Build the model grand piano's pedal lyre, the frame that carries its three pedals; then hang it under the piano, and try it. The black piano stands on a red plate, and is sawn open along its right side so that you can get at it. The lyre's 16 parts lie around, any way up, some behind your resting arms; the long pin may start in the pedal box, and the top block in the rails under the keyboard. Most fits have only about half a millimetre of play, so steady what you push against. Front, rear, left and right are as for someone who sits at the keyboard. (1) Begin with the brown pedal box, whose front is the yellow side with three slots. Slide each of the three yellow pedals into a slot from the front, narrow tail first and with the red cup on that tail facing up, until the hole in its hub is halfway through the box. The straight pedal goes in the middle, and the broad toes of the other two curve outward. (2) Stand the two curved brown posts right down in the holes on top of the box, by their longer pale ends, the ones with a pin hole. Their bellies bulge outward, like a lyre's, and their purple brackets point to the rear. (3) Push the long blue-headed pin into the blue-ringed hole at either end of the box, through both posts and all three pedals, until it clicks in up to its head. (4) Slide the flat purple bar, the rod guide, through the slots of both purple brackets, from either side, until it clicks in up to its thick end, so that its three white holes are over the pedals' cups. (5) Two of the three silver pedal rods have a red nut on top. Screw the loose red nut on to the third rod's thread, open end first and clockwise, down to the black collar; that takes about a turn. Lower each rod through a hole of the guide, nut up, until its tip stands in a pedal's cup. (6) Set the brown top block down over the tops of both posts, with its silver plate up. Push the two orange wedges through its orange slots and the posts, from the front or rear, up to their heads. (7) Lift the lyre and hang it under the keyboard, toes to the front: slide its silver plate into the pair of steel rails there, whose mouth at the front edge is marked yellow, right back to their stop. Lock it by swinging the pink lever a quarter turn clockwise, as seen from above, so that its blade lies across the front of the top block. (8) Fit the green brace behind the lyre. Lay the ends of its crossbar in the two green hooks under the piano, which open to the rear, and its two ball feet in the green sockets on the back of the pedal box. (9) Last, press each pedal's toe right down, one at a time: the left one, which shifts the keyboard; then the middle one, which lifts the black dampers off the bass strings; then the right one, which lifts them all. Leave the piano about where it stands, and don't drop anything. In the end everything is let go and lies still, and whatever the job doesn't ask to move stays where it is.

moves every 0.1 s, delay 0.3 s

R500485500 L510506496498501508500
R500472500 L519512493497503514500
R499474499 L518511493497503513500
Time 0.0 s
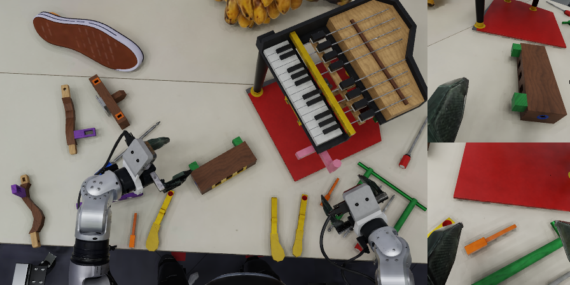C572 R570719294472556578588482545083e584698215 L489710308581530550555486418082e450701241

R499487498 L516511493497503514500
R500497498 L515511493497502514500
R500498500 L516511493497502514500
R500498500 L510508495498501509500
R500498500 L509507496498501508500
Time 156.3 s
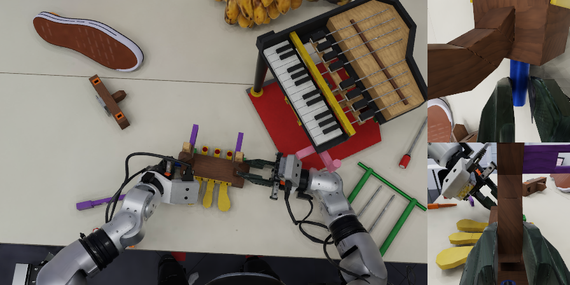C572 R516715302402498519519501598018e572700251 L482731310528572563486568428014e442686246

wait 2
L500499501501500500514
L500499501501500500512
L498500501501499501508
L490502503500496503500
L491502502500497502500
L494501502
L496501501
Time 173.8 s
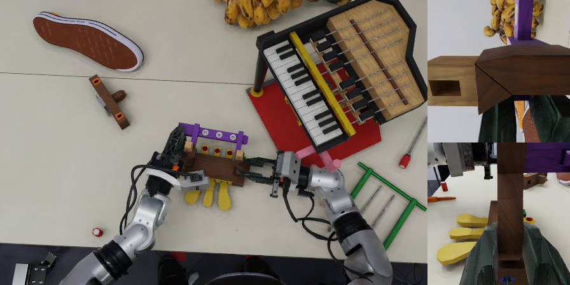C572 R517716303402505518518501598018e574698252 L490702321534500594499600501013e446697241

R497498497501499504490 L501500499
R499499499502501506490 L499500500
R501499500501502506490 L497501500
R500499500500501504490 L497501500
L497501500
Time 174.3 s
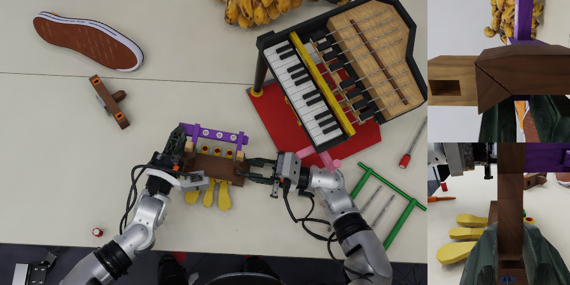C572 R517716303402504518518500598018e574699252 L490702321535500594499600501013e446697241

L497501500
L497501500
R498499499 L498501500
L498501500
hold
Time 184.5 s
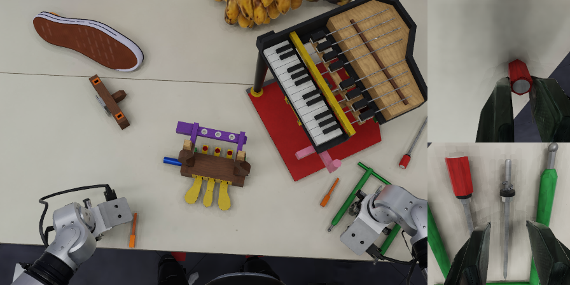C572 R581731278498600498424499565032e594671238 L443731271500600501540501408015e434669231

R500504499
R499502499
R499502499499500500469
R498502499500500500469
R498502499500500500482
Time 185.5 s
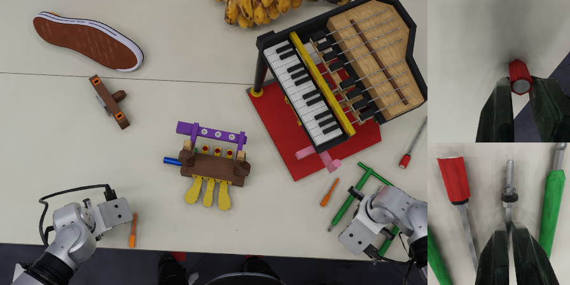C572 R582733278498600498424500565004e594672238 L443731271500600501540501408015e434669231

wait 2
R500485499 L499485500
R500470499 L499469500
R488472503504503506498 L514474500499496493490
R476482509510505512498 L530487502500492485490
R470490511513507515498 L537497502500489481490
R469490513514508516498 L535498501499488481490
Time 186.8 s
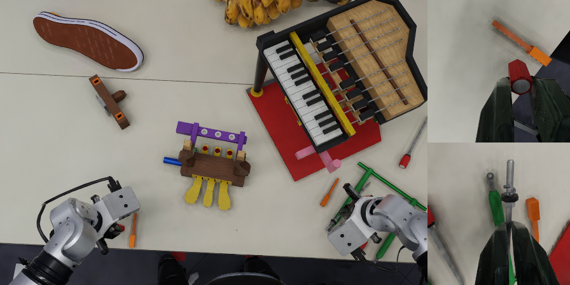C572 R570725281478596516435474571004e595664234 L457723272525597502554488417015e434670232

R471490513514508515498 L534499499499488482490
R472490513514509515498 L533499498499488482490
R472491512514509515498 L534499498500489482490
R471491512514509515498e502523496 L533499498500489483490
R472492511513508515498e502529495 L533498499500489483490
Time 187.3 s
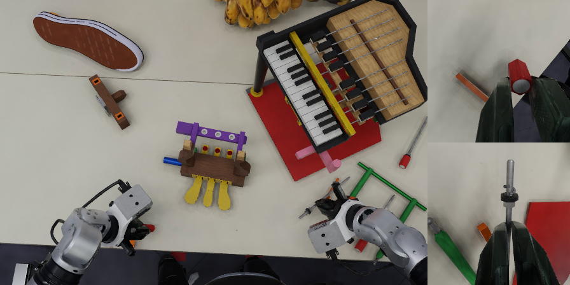C572 R556722286459582540456444570004e595664232 L474724272552585511564469430015e437685231

R472489513514508515498 L534497499499490483490e521531496
R474487514515508513498 L533497500499490483490e521526494
R474491511514508513498 L535494500499491482490
R473492510514508513498 L537492503499490481490
R474492509514508513498 L537487506499491482490
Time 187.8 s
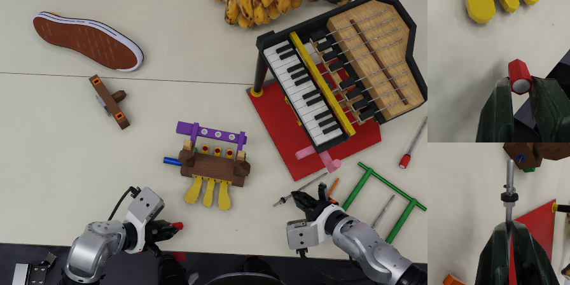C572 R543719291448560560483424562004e595675230 L488724273570568523566452442015e446700229

R474491508514507513498 L537485507499491482490
R483494505509504507498 L537481510500492481490
R492496503505501502498 L534480512501493483490e512507499
L527482510501496487490e502501500
R498498500 L524483507500498489490
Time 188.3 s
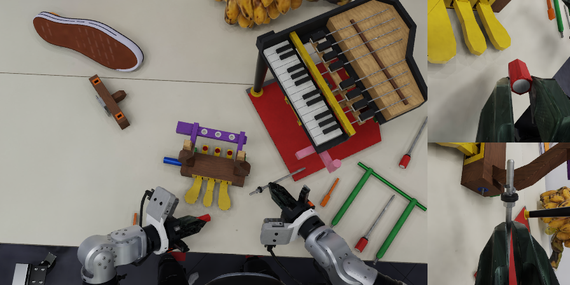C572 R532717294446538575506413549004e591689230 L501720277579550535561436454015e456709228

R498497500 L522484506500499490490
R498497500 L520485505500500491490
R498497500 L517487503500500493490e499499504
R498498500 L515489501500501494490e497498503
R499498500 L514489500500501494490
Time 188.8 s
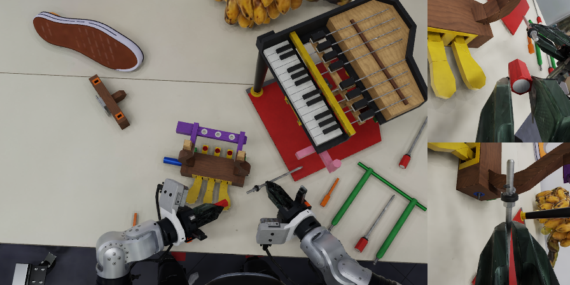C572 R531717295447537576507412547004e590691230 L509715283581538544555427460015e460711229

R499499499 L514489500500502494490
Re498503497 L513489500500502495490
L513490499500502495490
L512491498500502495490
L510493496500502496490
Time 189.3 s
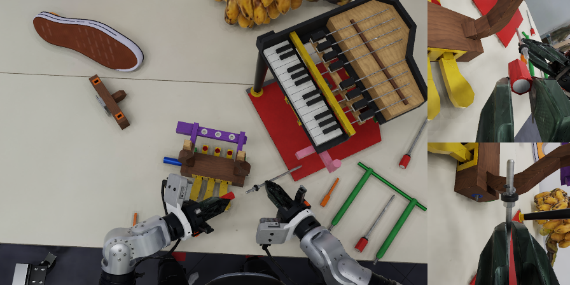C572 R531716295446536576507412546004e590692230 L512712286582533547553424462015e460711230

L509495495501503497490
L509495494501503497490
L508495494501503498490
L507496494501503498490
L506496495500503498490
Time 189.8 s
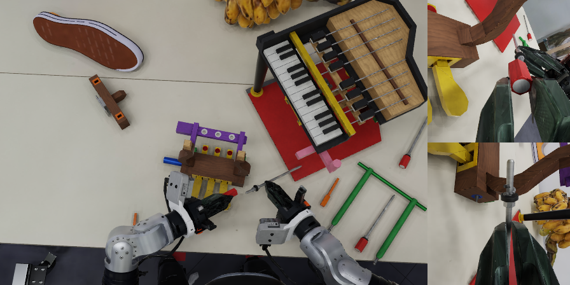C572 R531716295446536576507412546004e589692230 L514710287582531548551422463015e461711231

L504497497
L503498498
hold
hold
hold
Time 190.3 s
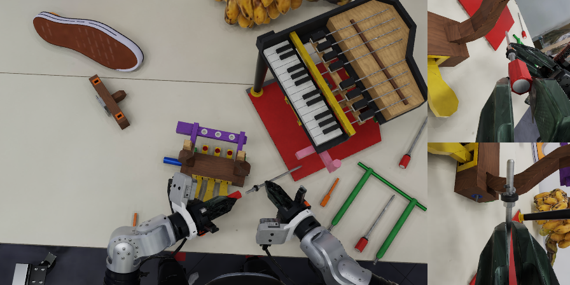C572 R531716295446536576507412546004e589692230 L515709285584530546549422461015e461711231

R497496501501498499498
R493493502503496498498
R494493502503496499498
R496497500
hold
hold
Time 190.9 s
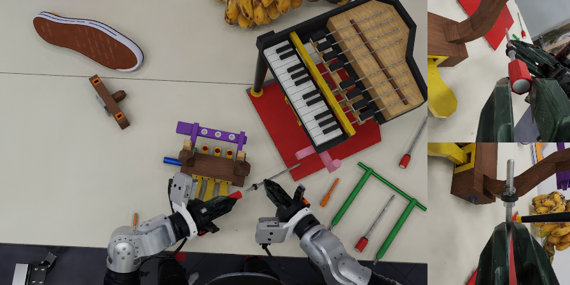C572 R530715295445535576505411545004e589692230 L516709285584529546549422461015e461711231

hold
R499499499
R497498497499501500498
R494497495
R491495494
R490495494
R489496494
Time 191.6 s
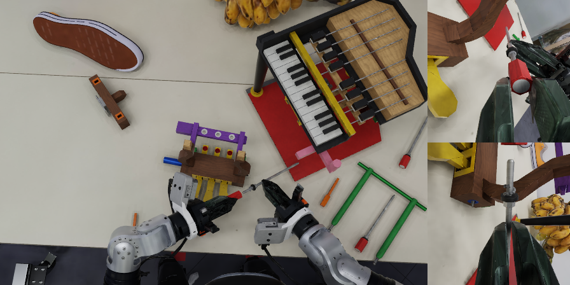C572 R529714295444535575504411545004e589692231 L516709285584529546549422461015e461711231

R489496493
R490496493
R493497494
R496498497e496506497
R498499498e497504496
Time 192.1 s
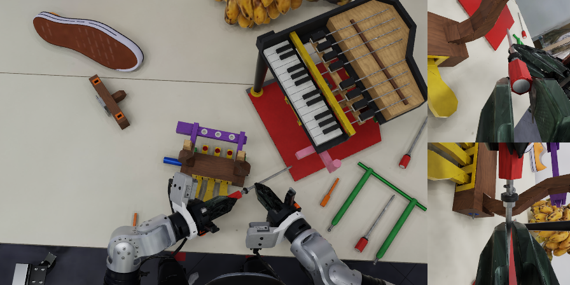C572 R525713293444535575504411545004e587695232 L516709286584530546549422461015e461711231

R498498499
R498498498501500499498 L500500501519506511490
R499497498 L500500500538513521490
R499498496501501499498 L499501500551517529490
R499499496500501498498 L500501500553518531490
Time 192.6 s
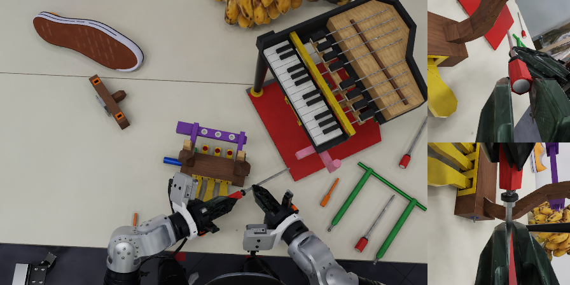C572 R524712292445535576504411545004e586697231 L516709286584529546549423459015e461711231

R500498496 L501500501555518531490
R500498496500502499498 L501498502555518530490
R500498496500502500498e495507494 L501498501555519529490
R500499497500503500498e494508492 L502498500555519529490
R499500497 L501498500556519529490
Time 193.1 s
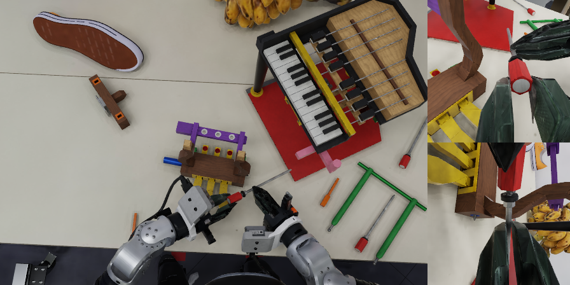C572 R524712291447536577503410544004e585698231 L515710285584530545549494413015e452705230

R499499497500501501498 L501498501556519530490
R499500496499501502497 L502498500556520530490
R499501496499502502497 L502499499555520530490
R498501496499501502497 L501499499555519530490
R498502496498501503497 L500500499555519530490
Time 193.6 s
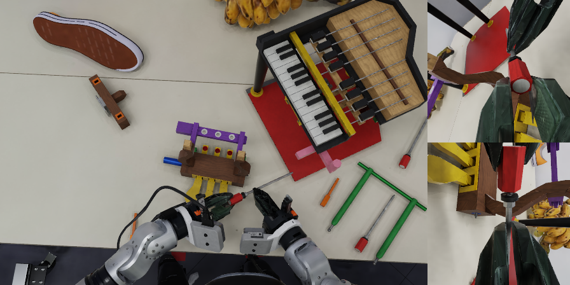C572 R524712290450537578504410544004e584700229 L515710285584530545508575435015e444698231

R497502497498500503498e495506491 L500499500555519530490
R496502498498500503498e494506491 L500500500555520531490
R496501499499498503497 L500499501555519531490
R496501500500497502498 L500500500556519531490e499497502
R495501500500497503498 L500500500555519530490e498496502
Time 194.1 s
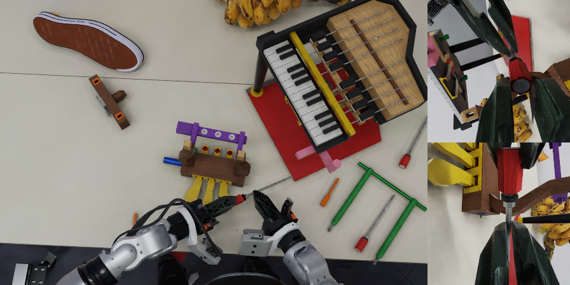C572 R524713289451537579508412547004e583701227 L516710285584530545460591513015e441692235

R495501500500498503498 L499499501556519531490
R496499499500498503498 L500499500537513520490
R495499497499498502498 L498501497516505507490
R497503497 L498505497
R497500498
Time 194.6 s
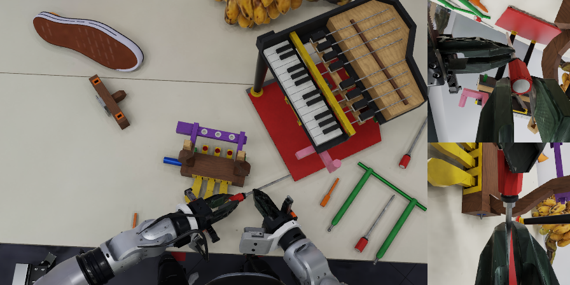C572 R524714290449535579510412546004e582702226 L516709286584532544447526581015e439686240

R497498499
R498498499
R498498500
R498498500
R498498500
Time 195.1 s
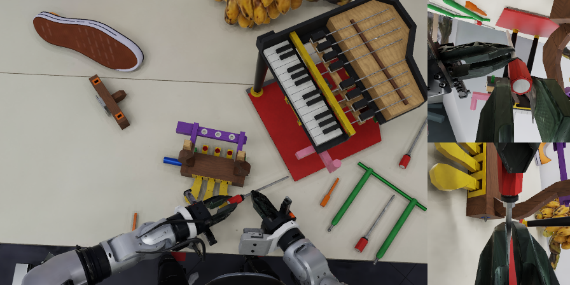C572 R523715289448537577510413548004e582702226 L516710285584530545448519583015e438680243

R498499499
R499499499
hold
R501500501
R503502502500498501498
